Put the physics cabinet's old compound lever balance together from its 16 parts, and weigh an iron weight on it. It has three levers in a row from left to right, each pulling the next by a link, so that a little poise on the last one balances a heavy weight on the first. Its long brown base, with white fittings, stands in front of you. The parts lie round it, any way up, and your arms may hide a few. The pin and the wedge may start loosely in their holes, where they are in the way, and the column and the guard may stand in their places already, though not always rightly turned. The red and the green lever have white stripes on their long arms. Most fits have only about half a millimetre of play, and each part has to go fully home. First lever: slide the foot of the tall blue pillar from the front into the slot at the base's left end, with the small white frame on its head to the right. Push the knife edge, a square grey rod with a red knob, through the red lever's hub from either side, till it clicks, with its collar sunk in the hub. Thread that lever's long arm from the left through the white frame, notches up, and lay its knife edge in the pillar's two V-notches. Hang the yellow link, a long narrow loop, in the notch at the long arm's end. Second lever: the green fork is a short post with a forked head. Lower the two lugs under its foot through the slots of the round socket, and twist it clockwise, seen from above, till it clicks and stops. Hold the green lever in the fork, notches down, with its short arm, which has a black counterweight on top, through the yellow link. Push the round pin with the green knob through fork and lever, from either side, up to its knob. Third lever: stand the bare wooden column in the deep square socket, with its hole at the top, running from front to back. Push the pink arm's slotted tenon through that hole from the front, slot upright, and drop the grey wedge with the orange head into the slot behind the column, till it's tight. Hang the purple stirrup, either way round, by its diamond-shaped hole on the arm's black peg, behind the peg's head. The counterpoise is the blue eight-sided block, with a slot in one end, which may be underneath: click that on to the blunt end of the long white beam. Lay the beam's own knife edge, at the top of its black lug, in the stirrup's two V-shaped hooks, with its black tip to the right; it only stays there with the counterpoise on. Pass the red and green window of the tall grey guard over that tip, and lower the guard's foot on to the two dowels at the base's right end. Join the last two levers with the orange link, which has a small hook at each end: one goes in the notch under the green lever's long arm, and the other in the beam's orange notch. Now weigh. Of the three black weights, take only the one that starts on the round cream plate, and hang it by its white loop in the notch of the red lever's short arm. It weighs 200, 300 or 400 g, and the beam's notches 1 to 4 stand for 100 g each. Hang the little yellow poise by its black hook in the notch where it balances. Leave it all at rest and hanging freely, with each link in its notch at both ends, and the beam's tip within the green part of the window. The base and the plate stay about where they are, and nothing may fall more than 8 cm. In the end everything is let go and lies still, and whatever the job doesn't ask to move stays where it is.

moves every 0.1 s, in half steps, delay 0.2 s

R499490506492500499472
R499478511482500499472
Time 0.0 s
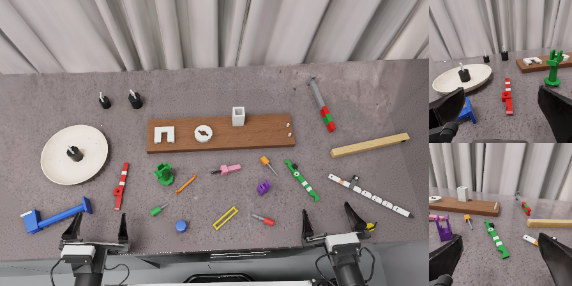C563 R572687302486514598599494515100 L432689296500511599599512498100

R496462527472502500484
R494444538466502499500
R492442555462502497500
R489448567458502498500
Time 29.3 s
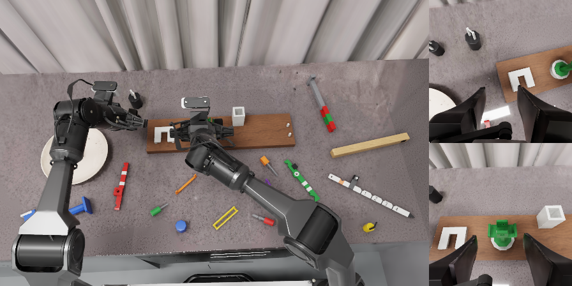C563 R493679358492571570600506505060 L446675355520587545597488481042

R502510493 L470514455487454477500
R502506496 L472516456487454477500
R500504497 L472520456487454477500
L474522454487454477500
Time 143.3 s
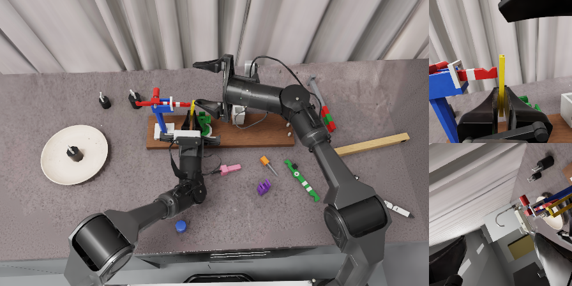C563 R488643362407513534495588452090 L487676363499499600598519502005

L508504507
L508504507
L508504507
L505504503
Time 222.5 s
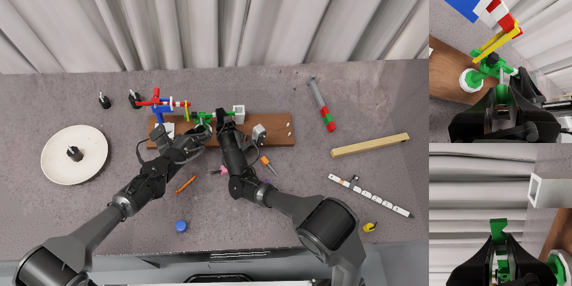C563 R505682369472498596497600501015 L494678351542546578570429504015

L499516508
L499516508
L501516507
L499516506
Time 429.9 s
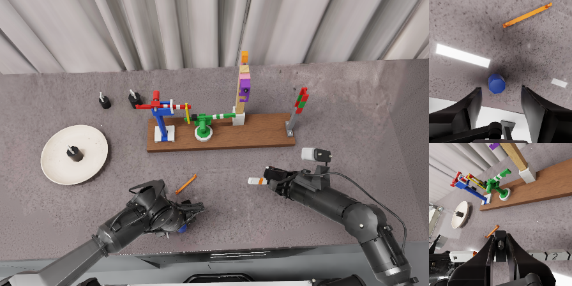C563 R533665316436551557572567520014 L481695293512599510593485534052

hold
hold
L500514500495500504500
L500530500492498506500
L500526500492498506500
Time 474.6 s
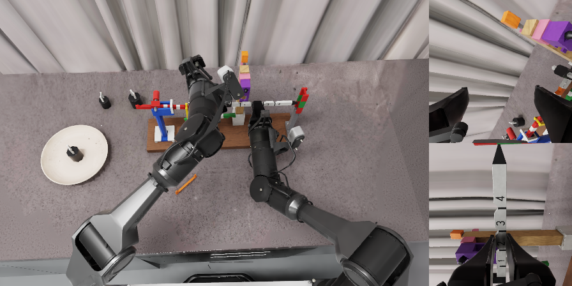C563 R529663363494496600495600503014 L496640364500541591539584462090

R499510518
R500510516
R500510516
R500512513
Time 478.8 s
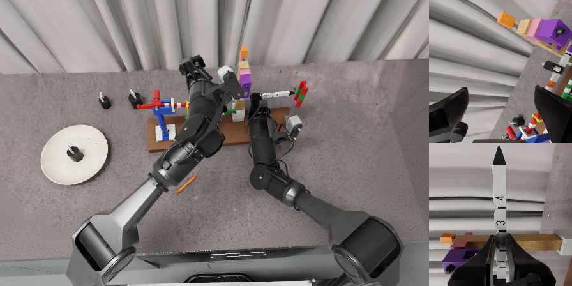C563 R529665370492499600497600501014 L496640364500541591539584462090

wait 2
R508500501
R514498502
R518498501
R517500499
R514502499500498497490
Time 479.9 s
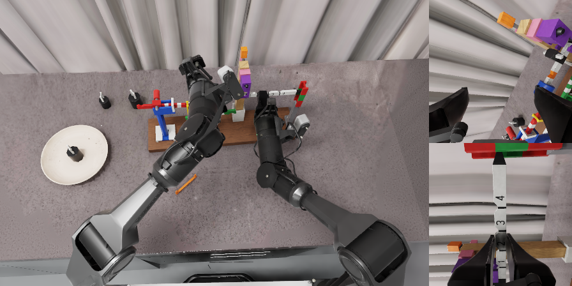C563 R533663370493498600494600502014 L496640364500541591539584462090

R499508498
R499508498
R500508500
R500506500
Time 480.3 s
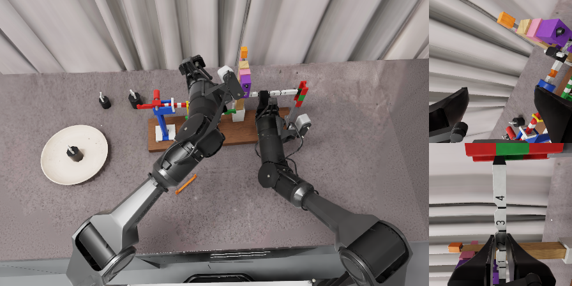C563 R534663370493498600494600502014 L496640364500541591539584462090

hold
hold
hold
hold
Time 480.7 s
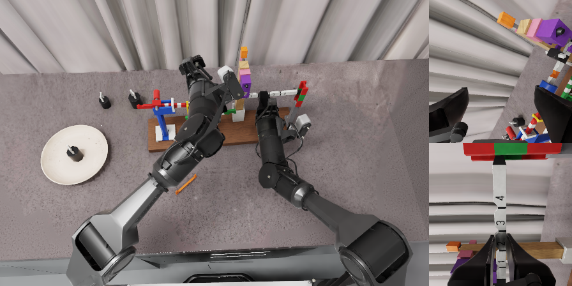C563 R534664370492498600496600502014 L496640364500541591539584462090

hold
R506500501
R511500501
R515500503
R517498502
R516498500
R517498499
R518498501
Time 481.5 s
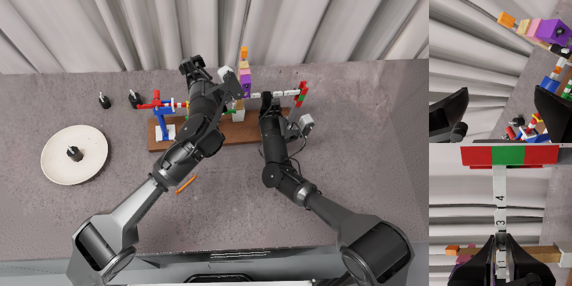C563 R536664371492499600496600501014 L496640364500541591539584462090

R518498501
R511496501
R506496501
R503496500
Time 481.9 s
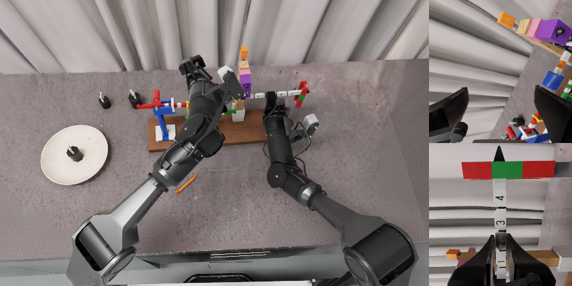C563 R539664371492499600496600501014 L496640364500541591539584462090

R503496500
R503496500
R502496499
R502496499
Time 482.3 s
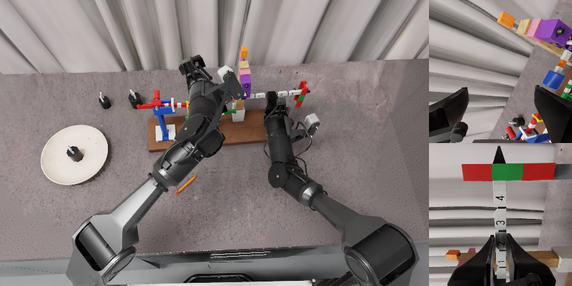C563 R539664371492499600496600501014 L496640364500541591539584462090

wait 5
R500500500
R492500499
R486498498
R486498498
R484496500
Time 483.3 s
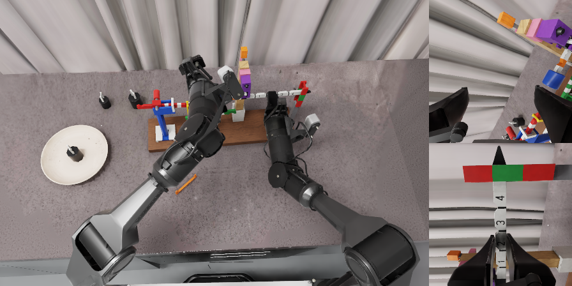C563 R539664371492499600495600501014 L496640364500541591539584462090

R483496501
R484498502
R482500504
R480502503
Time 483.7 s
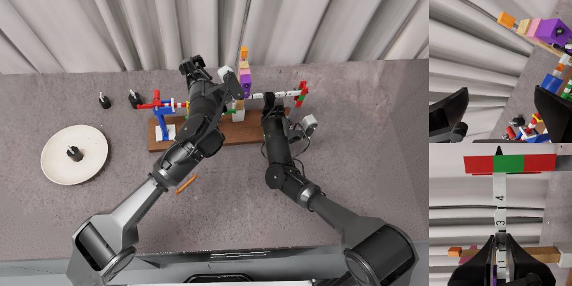C563 R537664370492499600495600501014 L496640364500541591539584462090

R481502502
R487502503
R491502502
R492502503
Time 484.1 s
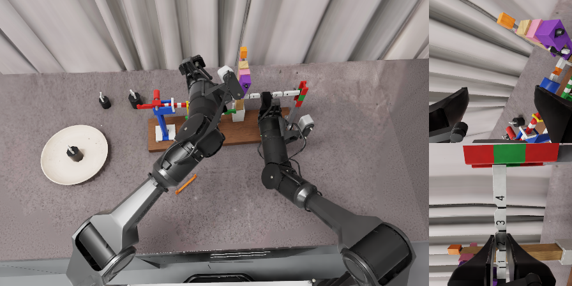C563 R535664370492498600495600501014 L496640364500541591539584462090

R492502503
R492502503
R494502502
R494502502
R496502501
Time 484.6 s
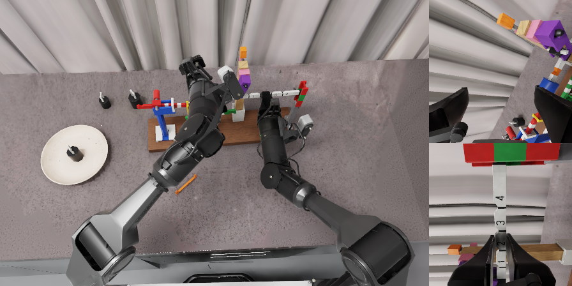C563 R535664370493498600495600502014 L496640364500541591539584462090

hold
hold
hold
hold
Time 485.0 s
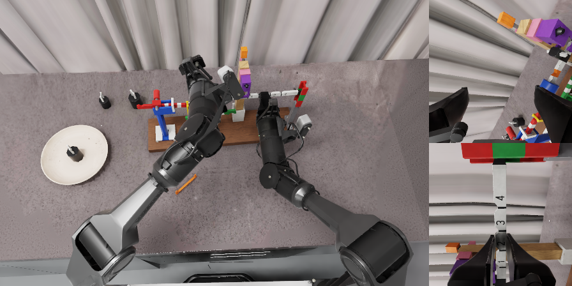C563 R534664370492498600496600501014 L496640364500541591539584462090

R506500501
R511500501
R515500503
R521502504
R522504503
R521504501
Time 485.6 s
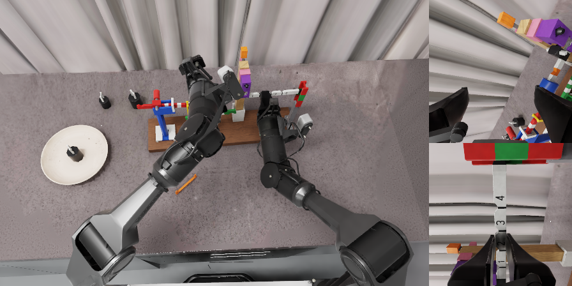C563 R535663371492497600496600502014 L496640364500541591539584462090

R520504499
R522502498
R516502498
R513502497
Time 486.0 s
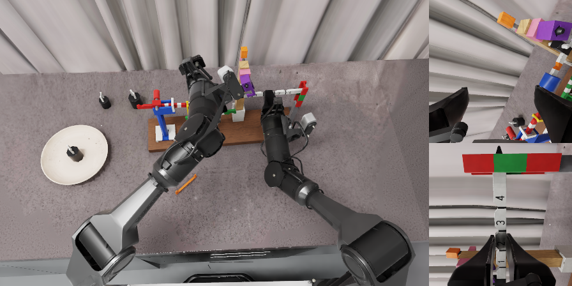C563 R538664371492498600496600502014 L496640364500541591539584462090

R508502497
R508502497
R508500497
R508500497
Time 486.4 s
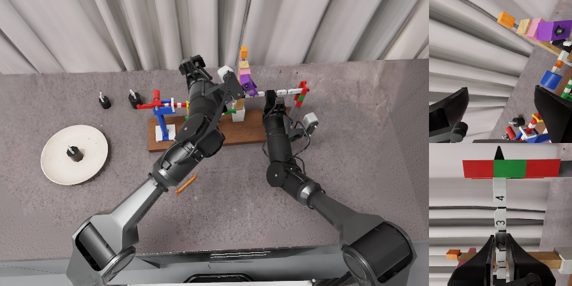C563 R538664371492498600496600502014 L496640364500541591539584462090

R508500497
R506502498
hold
hold
hold
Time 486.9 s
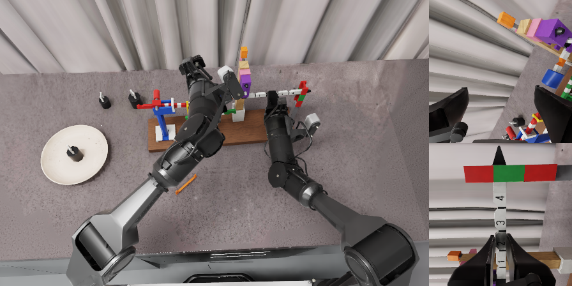C563 R539664371492498600496600501014 L496640364500541591539584462090

hold
R498504501
R498508501
R497512502
R497516502
R498514504
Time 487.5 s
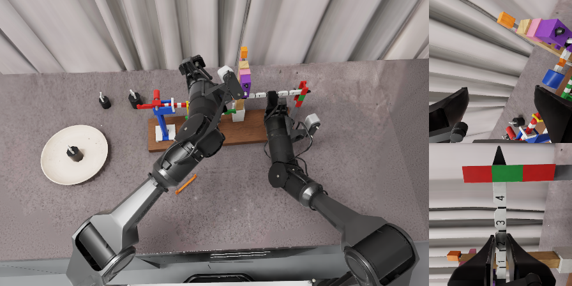C563 R539664371492498600495600501014 L496640364500541591539584462090

R500512503
R500508503
R500506503
R500504503
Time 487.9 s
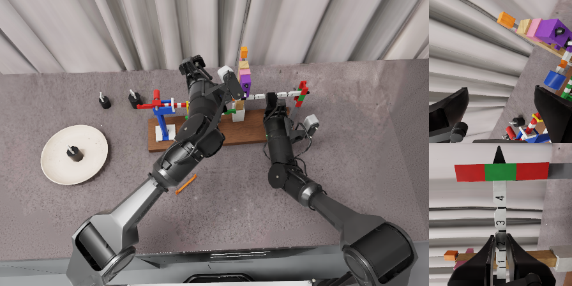C563 R539666371491499600495600501014 L496640364500541591539584462090

R500504503
hold
hold
hold
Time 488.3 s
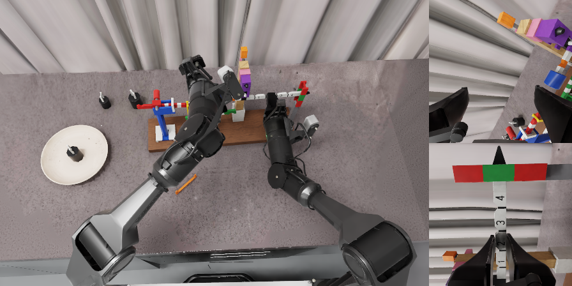C563 R539666371492498600495600501014 L496640364500541591539584462090

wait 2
R500500500
R504500502
R504500502502500499522
R504500502502500499522
R504500502500500500517
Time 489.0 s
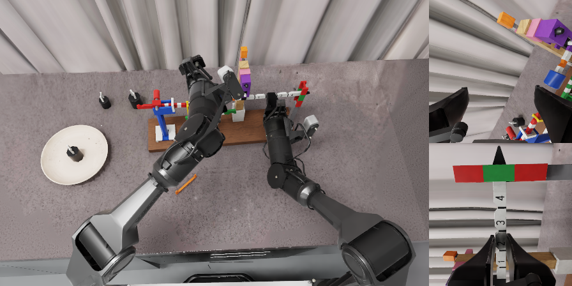C563 R539666371492498600496600502016 L496640364500541591539584462090

R506500501
R506500501
R506502501
hold
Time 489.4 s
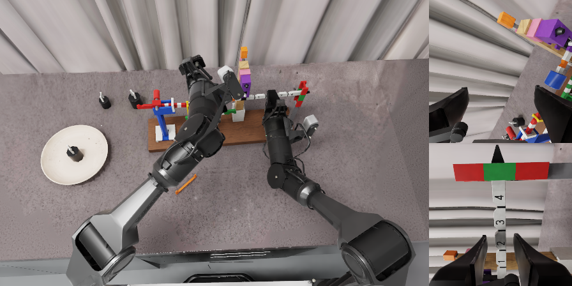C563 R539666371492497600496600502034 L496640364500541591539584462090

hold
hold
hold
hold
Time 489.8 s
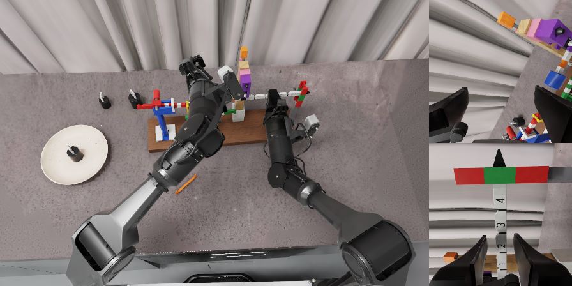C563 R540666372492498600496600502034 L496640364500541591539584462090

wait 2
R498502491
R498504484
R500502467
R498498453
R501494446
R504492443503502500500
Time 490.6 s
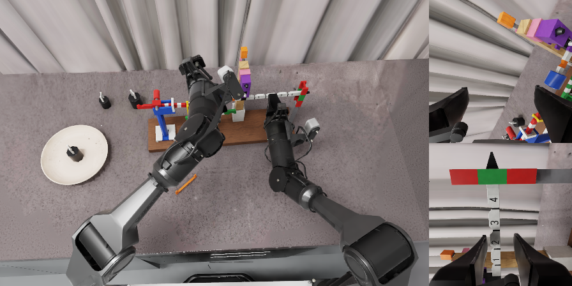C563 R540668369492499600497600500034 L496640364500541591539584462090

R500496462500502487522
R498502481500502474522
R495508494499502463511
R490514497498500456500
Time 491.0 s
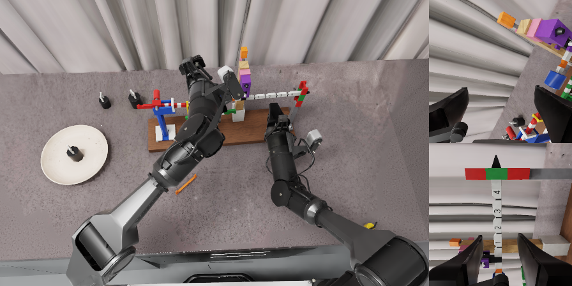C563 R540667361491499600499600501050 L496640364500541591539584462090

R489516499497498451500
R486518498496498450500
R483522498495496448500
R482522499497496448500
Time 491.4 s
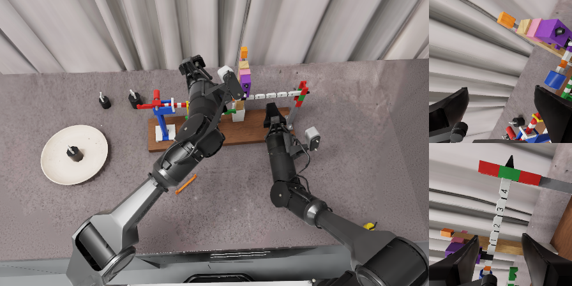C563 R539668360490501599522597501056 L496640364500541591539584462090

R482522499497496448500
R483522501497496448500
R481524502496496447500
R481526502496496450500
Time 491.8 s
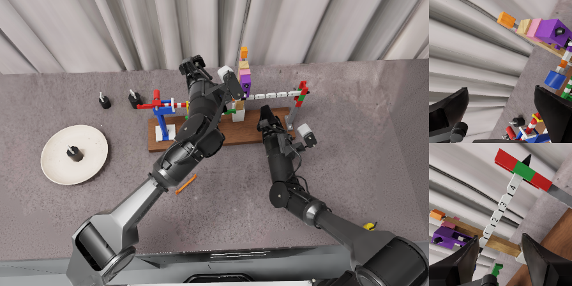C563 R538669360488504599548588502056 L496640364500541591539584462090

R481526502496496450500
R482524504496496450500
R484522502496496450500
R484522502497496451500
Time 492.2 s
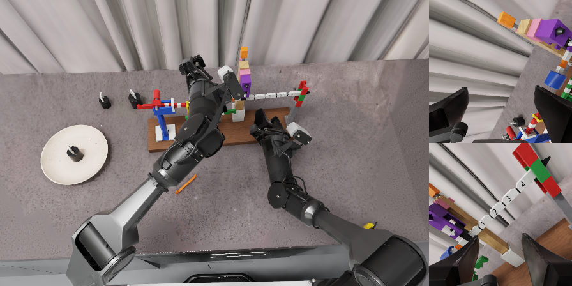C563 R537671360487508599571571503056 L496640364500541591539584462090

R485522504497494451500
R487524506496494453500
R488526504494496451500
R489528506494496451500
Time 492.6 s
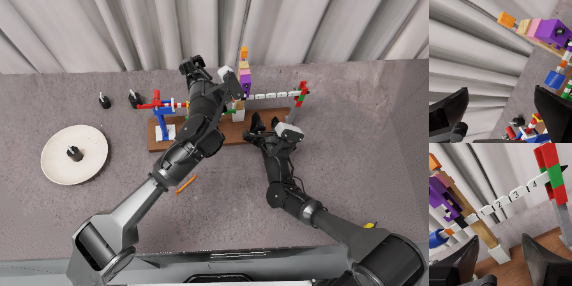C563 R536673360486513598587548506056 L496640364500541591539584462090

R489530506496496453500
R487534506494496454500
R475542504493496459500
R465550505494496467500
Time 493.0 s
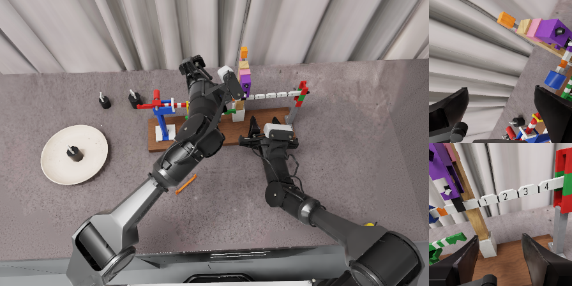C563 R535676360487518598597523508056 L496640364500541591539584462090

R457552504495498481500
R456544502498500491500
R463534501
R474522503
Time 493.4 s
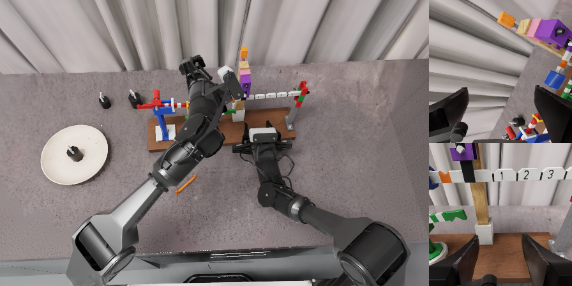C563 R531684360488523596599505511056 L496640364500541591539584462090

R480516503
R481512502
R481510502501504504500
R484510502501504504500
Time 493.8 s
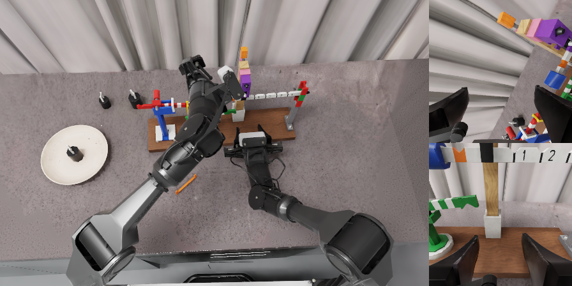C563 R526689360488524596599502512056 L496640364500541591539584462090

R486510501502504506500
R486510501502502506500
R486508501502502506500
R488502502502502506500
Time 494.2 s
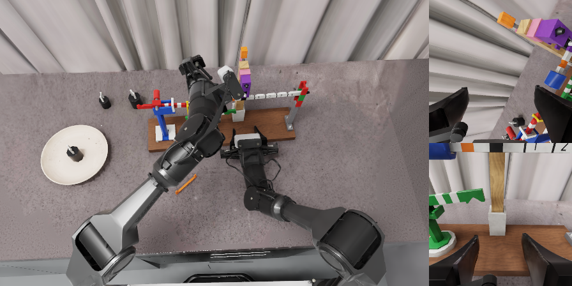C563 R524691360488524596599502512056 L496640364500541591539584462090

R490496500
R493494501
R496494501
R496494501
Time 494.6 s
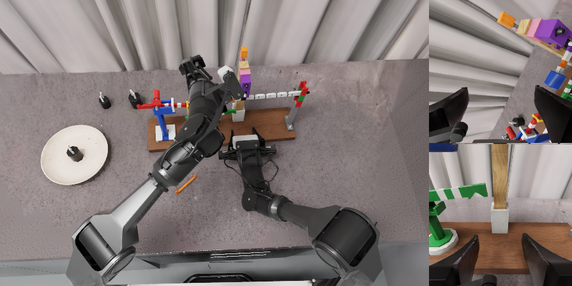C563 R522692360488524596599502512056 L496640364500541591539584462090

R496494501
R498496501
hold
hold
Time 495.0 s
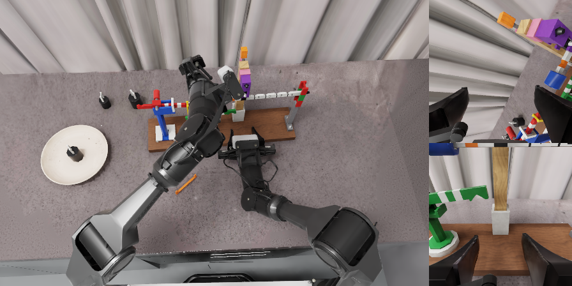C563 R522692360488523597599503512056 L496640364500541591539584462090

hold
hold
hold
R499504521
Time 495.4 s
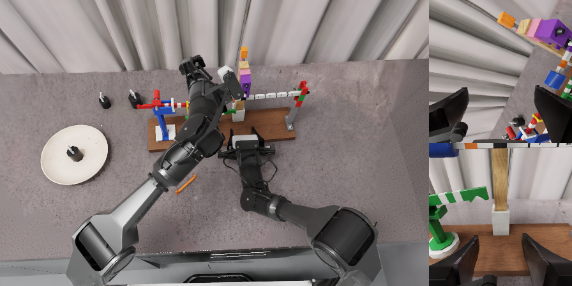C563 R522692360488523597599504511056 L496640364500541591539584462090

R498506542
R498510558
R496512562499500498500
R495510542
R496508537
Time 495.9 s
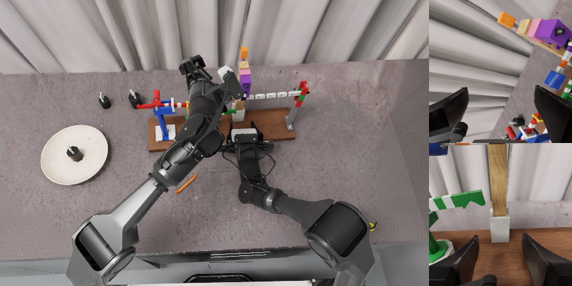C563 R522693367490522597599505509056 L496640364500541591539584462090

R496504534
R497502535
R498500530
R499500518
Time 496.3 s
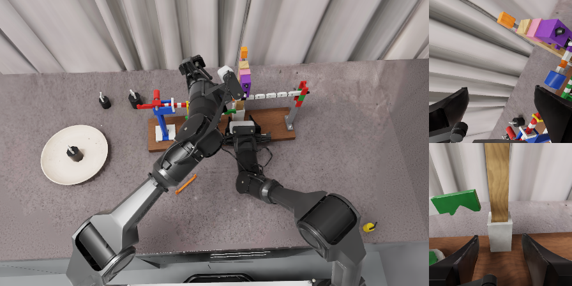C563 R521695373490522597599505509056 L496640364500541591539584462090

R498498514
R497496515502498499500
R500494516
R501494517
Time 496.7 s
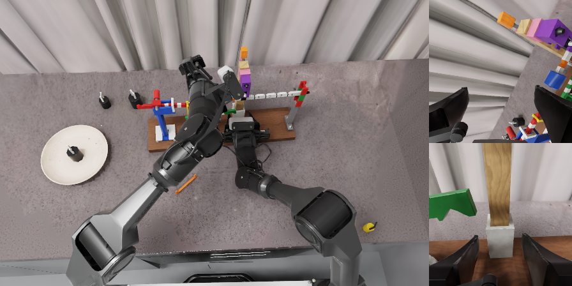C563 R521696376490523597599505509056 L496640364500541591539584462090

R502492519
R501492517
R500492510
R499492506
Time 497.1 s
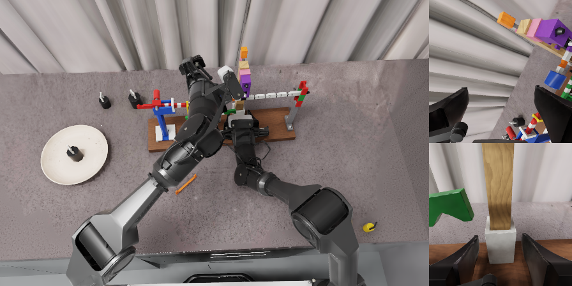C563 R520697379491522597600505508056 L496640364500541591539584462090

R500490503
R500490503
R501490502
R501490502
R501490502
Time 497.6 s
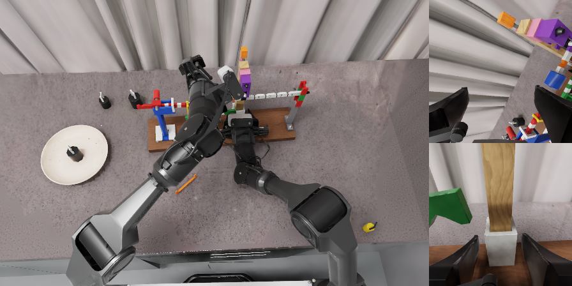C563 R520697380490522597599505509056 L496640364500541591539584462090

R501490502
R500488500
R500490500
R500492500
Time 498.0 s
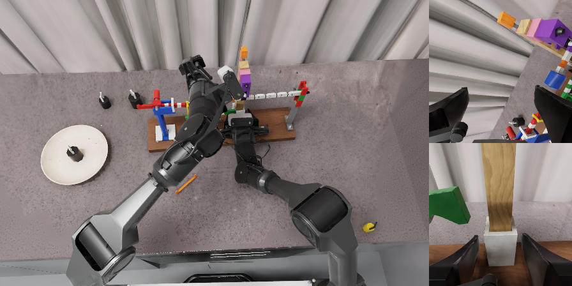C563 R520697380490523597599505510056 L496640364500541591539584462090

hold
hold
hold
hold
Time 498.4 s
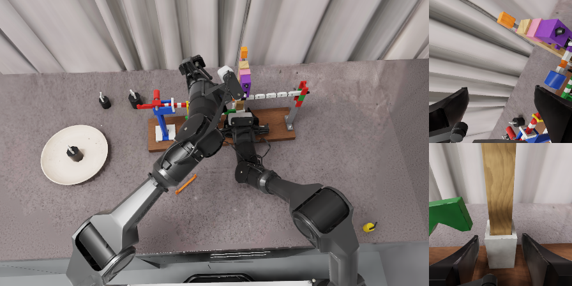C563 R520696380489522597599505510056 L496640364500541591539584462090

R500502500500500500460
R500502500500500500460
R500502500500500500460
R500500500500500500467
R500500500500500500467
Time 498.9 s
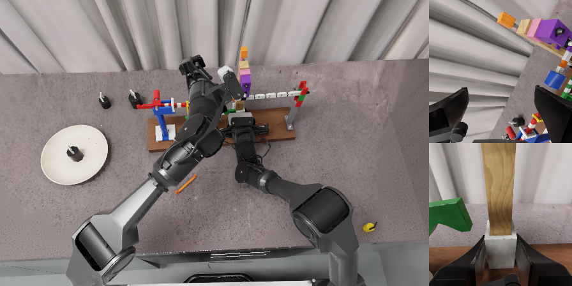C563 R520696380489522597599505510034 L496640364500541591539584462090

R500500500500500500467
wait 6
R499502496
R500502490
R500502487500504500490
R499502483
R501502482500506500490
R503502478500508500490
R504502476500508500490
R503502475498508501490
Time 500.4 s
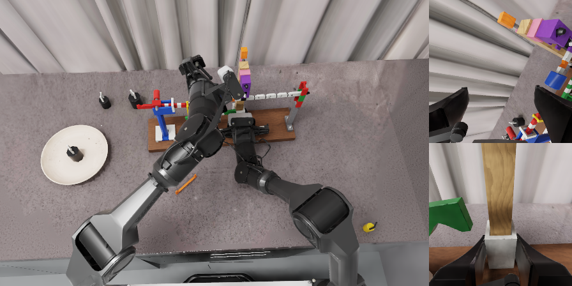C563 R520696379490522597600504509034 L496640364500541591539584462090

R502502480
R502502483
R502502486
R500502487
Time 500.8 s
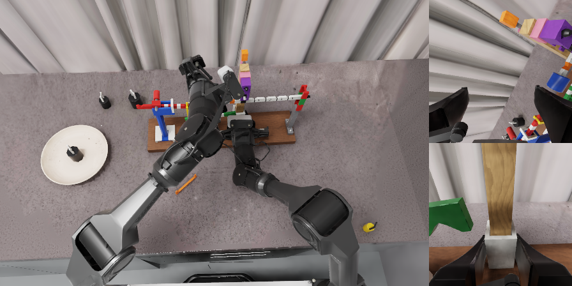C563 R521696378493523597600504507034 L496640364500541591539584462090

R500502487
R500502487
R500502490
R499502493
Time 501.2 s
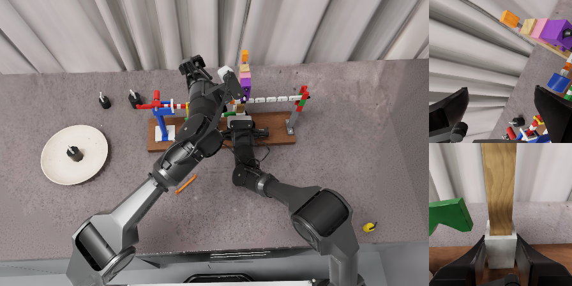C563 R521696377493523597600504506034 L496640364500541591539584462090

R499502496
hold
hold
hold
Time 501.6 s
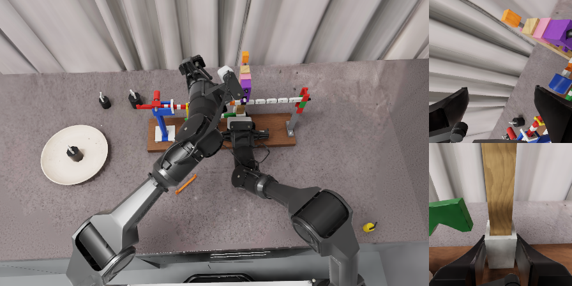C563 R521696376494523597600504505034 L496640364500541591539584462090

R499502498500498500523
R499502498500498500523
R499500498500498500520
R501500504
R502500506
R502502506
